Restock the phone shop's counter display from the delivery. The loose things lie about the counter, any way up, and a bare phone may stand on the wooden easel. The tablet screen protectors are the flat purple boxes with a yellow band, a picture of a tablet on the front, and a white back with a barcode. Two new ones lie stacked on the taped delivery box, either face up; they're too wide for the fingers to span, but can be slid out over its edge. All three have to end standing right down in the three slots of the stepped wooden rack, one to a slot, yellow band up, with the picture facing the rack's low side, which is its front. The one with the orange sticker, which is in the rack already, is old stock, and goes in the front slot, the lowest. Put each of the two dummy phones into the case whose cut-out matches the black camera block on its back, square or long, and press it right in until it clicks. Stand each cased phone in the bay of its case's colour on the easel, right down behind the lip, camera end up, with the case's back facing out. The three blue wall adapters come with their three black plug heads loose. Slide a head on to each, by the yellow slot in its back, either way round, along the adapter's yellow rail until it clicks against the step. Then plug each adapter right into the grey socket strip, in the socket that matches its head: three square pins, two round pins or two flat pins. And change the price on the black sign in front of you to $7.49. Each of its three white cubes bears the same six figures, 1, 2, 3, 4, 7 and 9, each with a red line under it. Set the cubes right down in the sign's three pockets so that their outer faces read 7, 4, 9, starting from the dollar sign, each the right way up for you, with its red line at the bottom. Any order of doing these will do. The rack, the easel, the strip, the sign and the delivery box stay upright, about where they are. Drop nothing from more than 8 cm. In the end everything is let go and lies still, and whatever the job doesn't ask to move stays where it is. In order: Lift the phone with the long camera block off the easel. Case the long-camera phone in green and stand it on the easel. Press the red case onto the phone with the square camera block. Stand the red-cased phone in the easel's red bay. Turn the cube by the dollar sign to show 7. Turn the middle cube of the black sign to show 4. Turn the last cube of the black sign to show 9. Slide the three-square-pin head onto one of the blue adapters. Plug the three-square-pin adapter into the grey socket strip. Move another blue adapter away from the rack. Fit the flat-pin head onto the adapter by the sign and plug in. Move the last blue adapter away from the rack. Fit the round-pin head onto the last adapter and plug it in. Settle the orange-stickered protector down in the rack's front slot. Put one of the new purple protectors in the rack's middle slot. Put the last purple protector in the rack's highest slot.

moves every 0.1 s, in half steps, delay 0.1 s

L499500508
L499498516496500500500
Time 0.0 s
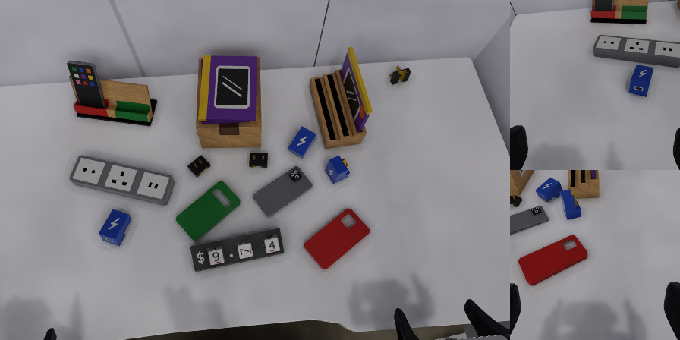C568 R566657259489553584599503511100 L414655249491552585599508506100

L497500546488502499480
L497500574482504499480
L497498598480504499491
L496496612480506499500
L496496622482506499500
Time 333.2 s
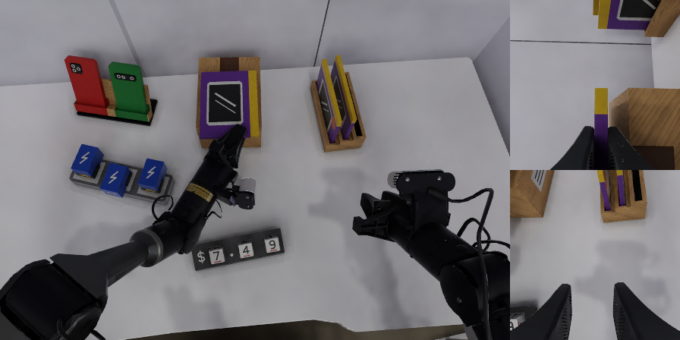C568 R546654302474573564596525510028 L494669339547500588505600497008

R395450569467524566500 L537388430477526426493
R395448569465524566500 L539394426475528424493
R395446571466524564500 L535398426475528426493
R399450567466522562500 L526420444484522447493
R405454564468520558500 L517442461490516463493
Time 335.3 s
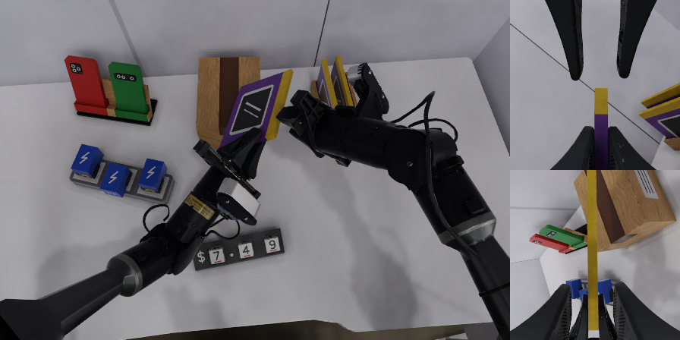C568 R512639326441563550555577468028 L502644324559486579556578472008

R487514521504502500500
R487508521506502500500
R487506519506502500500
R489508517
R493504514
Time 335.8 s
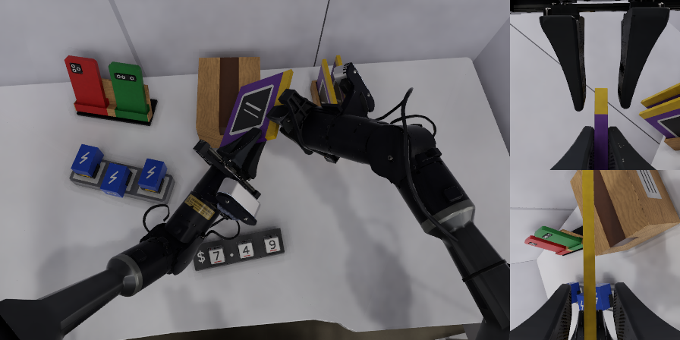C568 R509643329441564550556577468028 L502644324559486579556578472008

R493504514
R493502516
R491504515
R495502514
R497498510
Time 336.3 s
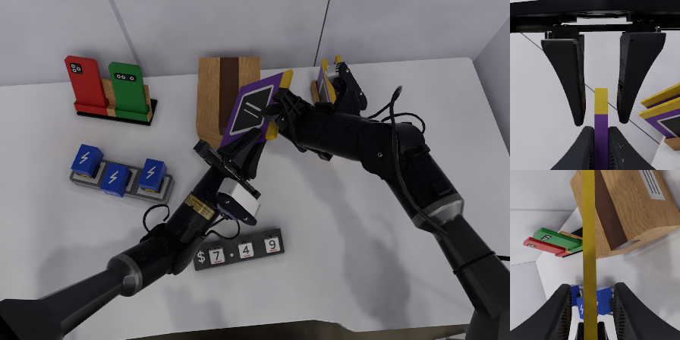C568 R507645331442564550556576468028 L502644324559486579556578472008

R499496508
R502494506
R502494506
R502496506504502502471
R502496504504502502471
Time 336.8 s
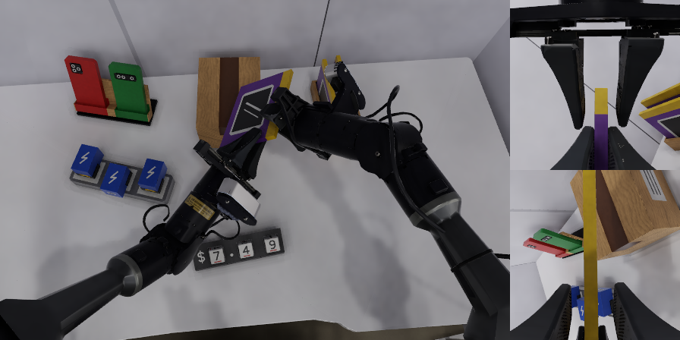C568 R507645332442563551555577468022 L502644324559486579556578472008

R502498502502500500486
R502500500500502502493
R500500500500502502493
R500500500500502502493
hold
hold
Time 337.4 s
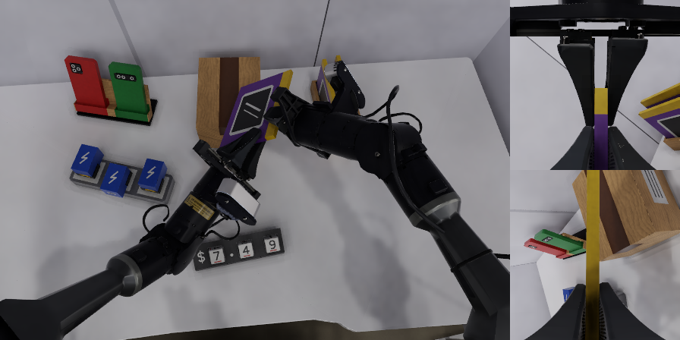C568 R507645332442563551556577469008 L502644324559486579557577471008

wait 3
L500498500502500500523
L502500500502500500523
L496500494500500500516
L491504487
R513494493502496494493 L464512470492498497500
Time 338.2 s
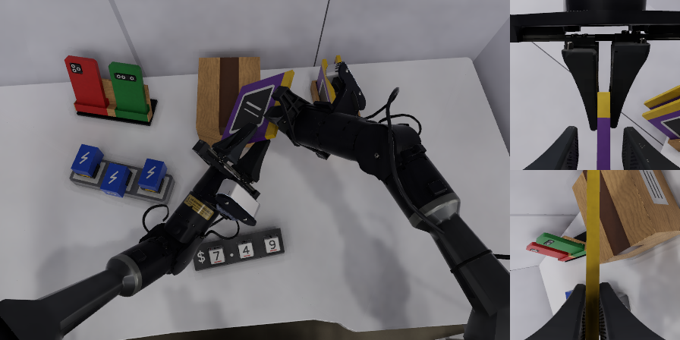C568 R507645332442562552554578468008 L502643324559485579556578473030

R527494490503496490493 L441524452486498497500
R570488479510494477493 L411532450466494494500
R608482469517492463493 L389536458449492489500
R638480475522488447493 L372540465433486483500
R649482484522486437493 L366550467425480479500
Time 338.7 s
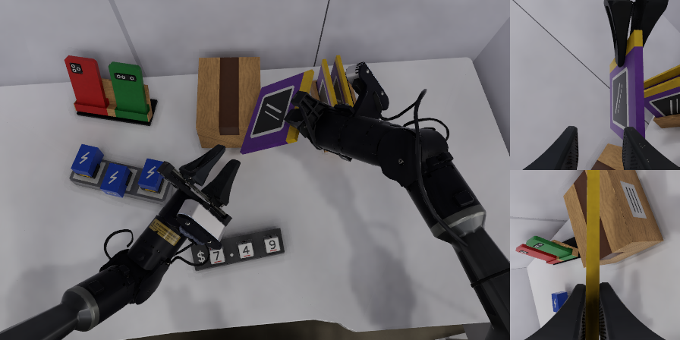C568 R518643330448566555563573473008 L487644314557495582560571463030

R648486508521486429493 L366556463423476479500
R644484528521484423493 L369558457423472477500
R630482557519482423493 L367558451426466475500
R619490580513480423493 L367558445430462475500
R581524604505476430493 L401552455445470482500
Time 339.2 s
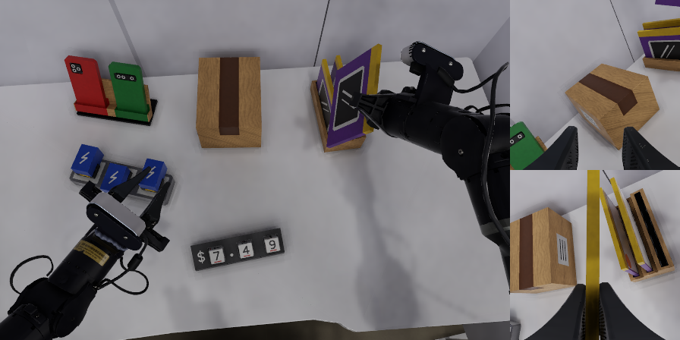C568 R546637335475574562592539490008 L459648305542526587578540451030

R552550616496472438493 L432544467459478487500
R517578607491472451493 L436540468463474487500
R498594596487474459493 L422540461459468483500
R492588558490480473493 L401548447451454481500
R492572526493486483493 L386554436445446482500
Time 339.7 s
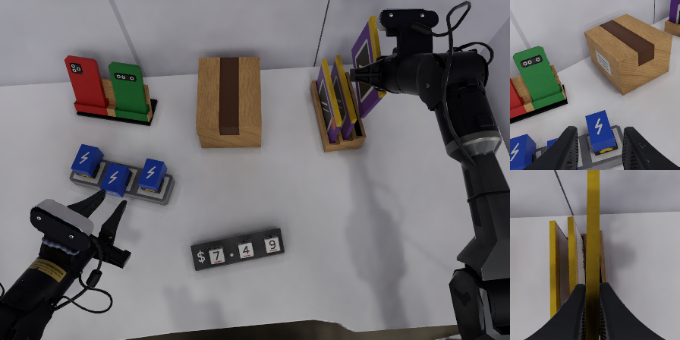C568 R553650358491581557600505507008 L442653298528544585590518461030

R498542504499492490493 L382554432445440484500
R502520500502496494493 L388546432449442487500
R502508500502498494493 L419534446463456489500
L446526462474470494500
R504494500 L475518480484484495500
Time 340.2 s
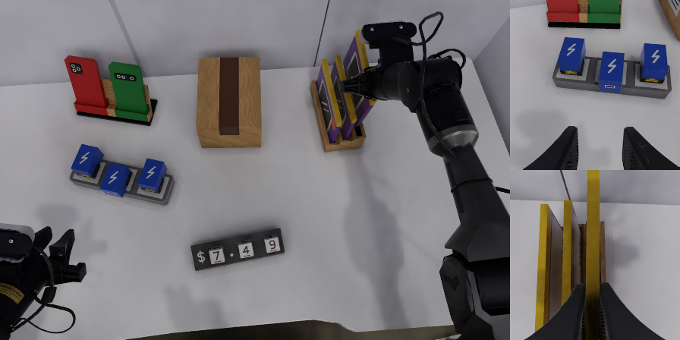C568 R552659359492583555599502511008 L422659286504567574600503492030

R504494498 L489512489490490495500
R504494498 L492508493494494498500
R502494498 L494508496494496498500
R500494500 L496508496494496500500
R500494500 L496508496494498500500
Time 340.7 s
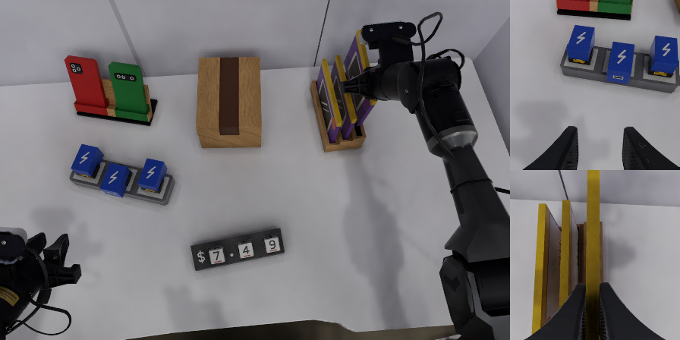C568 R553659359493583555599500512008 L420660285502569572600501497030

L498508496
L500506498
L500504500
hold
hold
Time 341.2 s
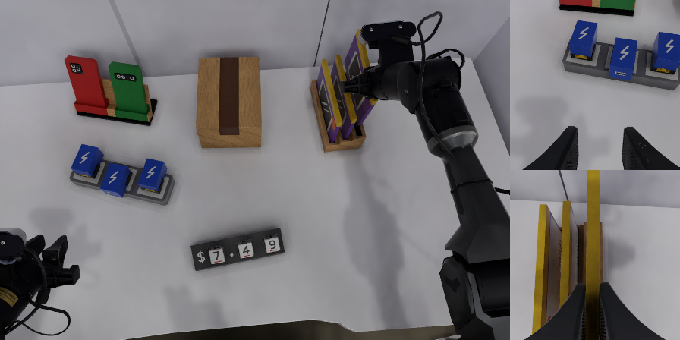C568 R553659359494583555599500512008 L419660284501570571600501498030

hold
hold
R502506498
R504510494500498500493
R507516492
R505520492
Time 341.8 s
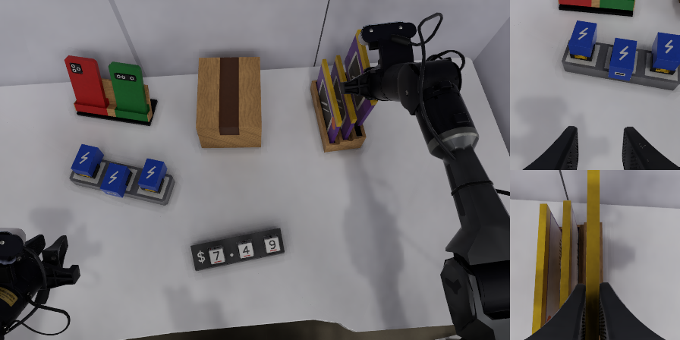C568 R553659358494583556599499513008 L419660284501570571600501497030

R503522492
R502520494
R502514496
R502508498
R502506498
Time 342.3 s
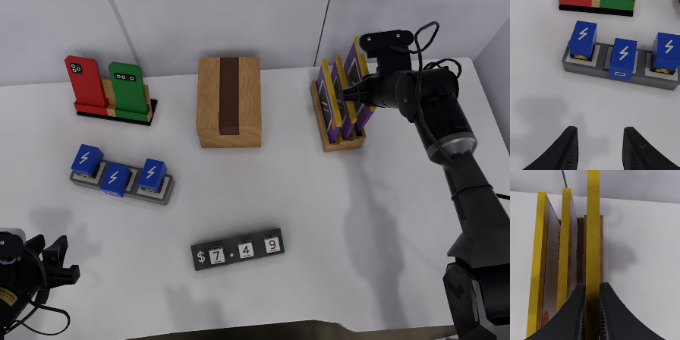C568 R553662357494583556599499514008 L419660284501570571600501497030

R502506498
R502506500
hold
hold
hold
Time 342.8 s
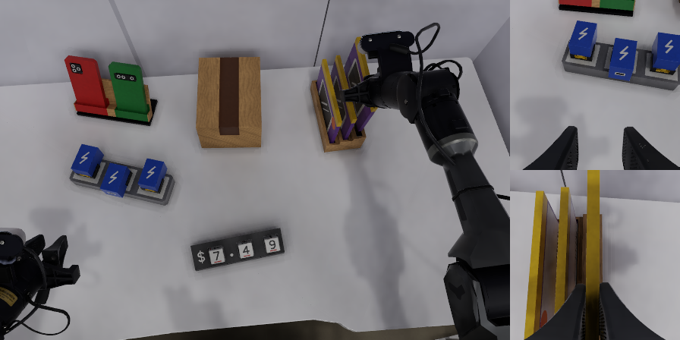C568 R553662357493583556599499513008 L419660284501570571600501497030

hold
R500506498
R500510496
R498514494
R499512492
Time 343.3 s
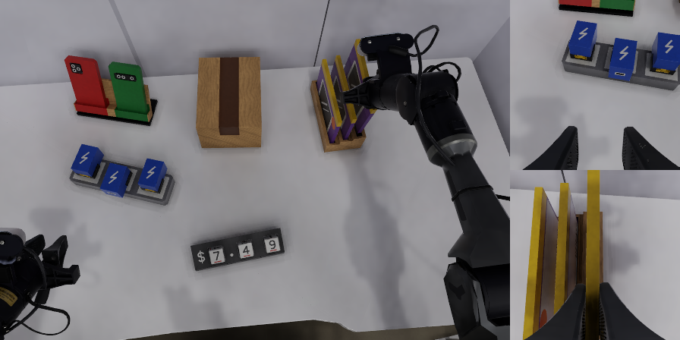C568 R553664357493583555599499513008 L419660284501570571600501497030

R499510492
R499510492
R498506496
R498508496
R498512494
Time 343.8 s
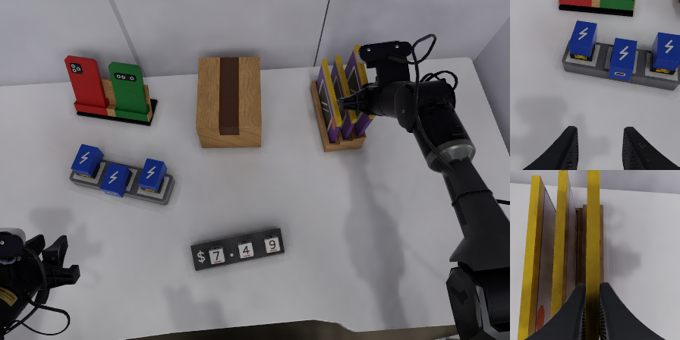C568 R553666355493583556599499513008 L419660284501570571600501497030

R498510494
R498514498494498500493
R498516500490498499493
R498518502488498499493
R498522506486500497493
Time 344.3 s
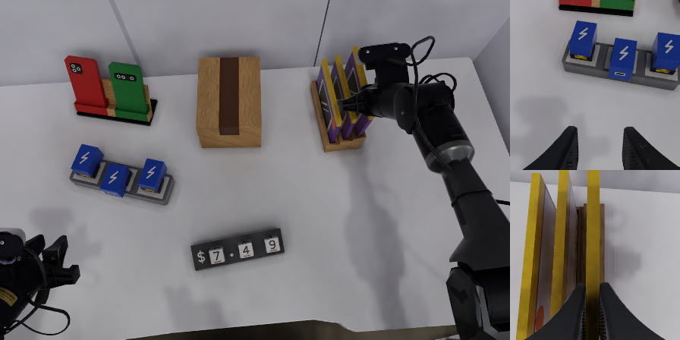C568 R553667356493583555599499514008 L419660284501570571600501497030

R497524508484500497493
R497522508484500497493
R496522506488500499493
R496520504492500499493
R498518502494500500493
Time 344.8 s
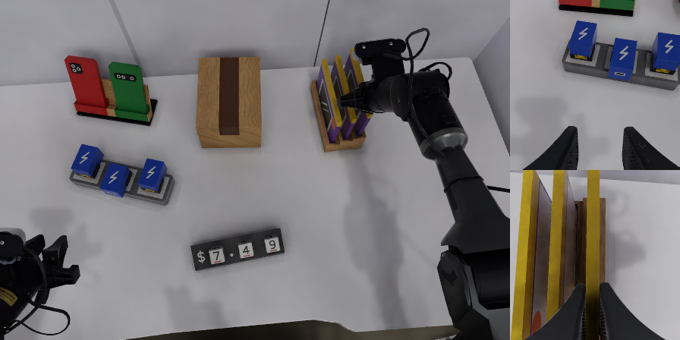C568 R553670357493586550599500514008 L419660284501570571600501497030

R498514500
R498508500
R498508500
R498508500
R498508500
R498506500
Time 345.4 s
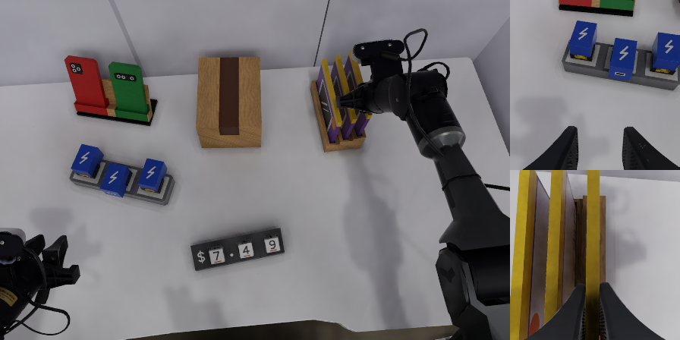C568 R553671358493587549599500514008 L419660284501570571600501497030

R498504498
hold
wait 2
R500502498498500500514
R500502500500500500513
R500494494500500500509
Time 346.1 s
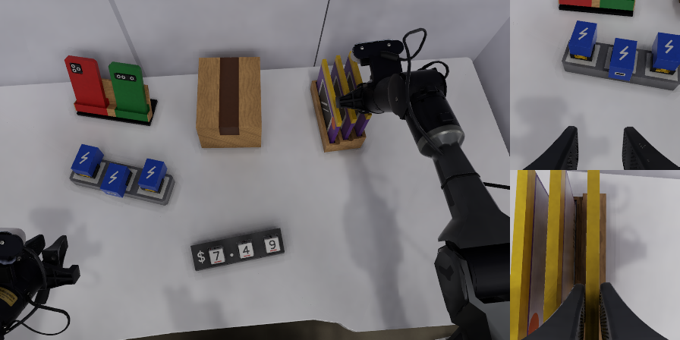C568 R553671358494587548599500514015 L419660284501570571600501497030

R503488490
R504468470
R505446452
R505442422502500500540
R505450400506498500540
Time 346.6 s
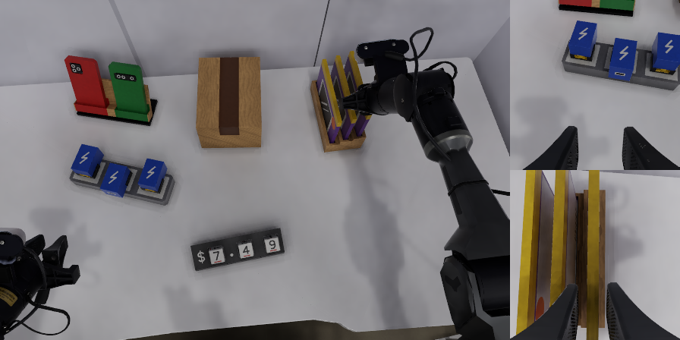C568 R553666353494587548599500514027 L419660284501570571600501497030

R506470378508498501540
R507480370512498501526
R507488364516498501513
R509492362520498501500
R511498362522496503500
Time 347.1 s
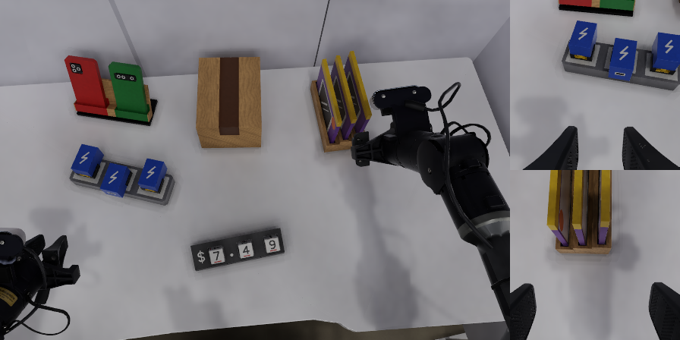C568 R555660326492585553599500515079 L419660284501570571600501497030

R511502362524496504500
R511508372526496504500
R508510384526496506500
R507510422520496503500
R505506452514498501500
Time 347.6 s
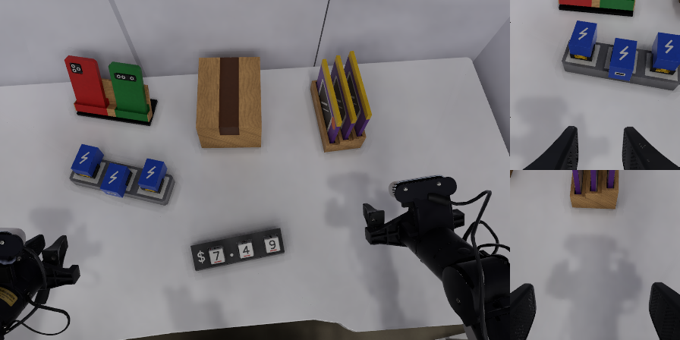C568 R557661298488575565598501518079 L419660284501570571600501497030

R501502480508498501500
R500500494
hold
hold
hold
hold
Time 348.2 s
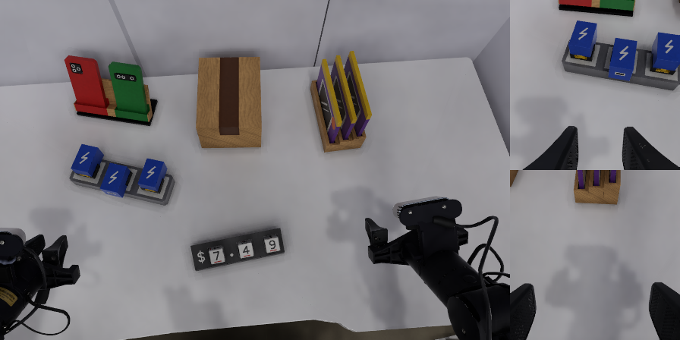C568 R557661294487573567598501519079 L419660284501570571600501497030

hold
hold
hold
hold
hold
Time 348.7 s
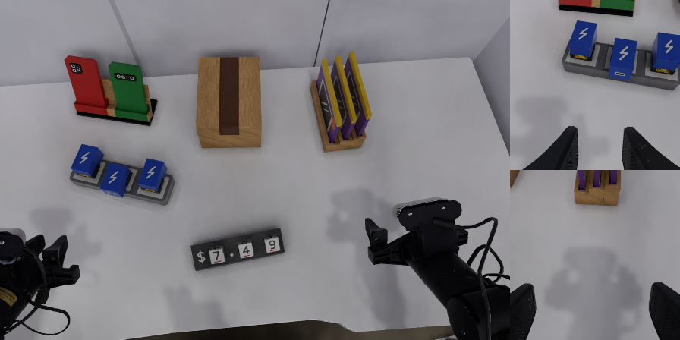C568 R557661294486572568598500519079 L419660284501570571600501497030

hold
hold
hold
hold
hold
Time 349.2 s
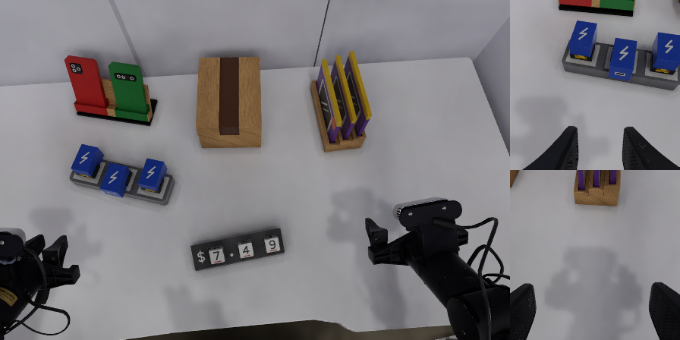C568 R557661294487572568598500519079 L419660284501570571600501497030

done
